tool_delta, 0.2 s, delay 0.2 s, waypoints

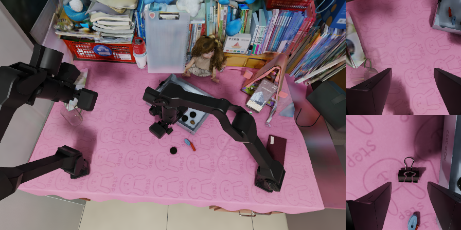R -1 777 390, -1 100 0, 65 0 76, 44. L -300 547 389, 19 86 47, 93 0 -37, 51. Camera 830, 2 87 50, 100 -2 0

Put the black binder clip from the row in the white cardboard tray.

R499500528499500501501 L500500500500500500501
